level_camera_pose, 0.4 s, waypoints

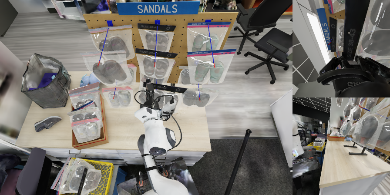R -37 728 491, -11 4 99, -10 99 -6, 43. Camera 1447, -6 87 49, 100 6 0
R491682373489504599490599494043

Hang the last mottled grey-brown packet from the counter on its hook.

R477669374484501599490600497003
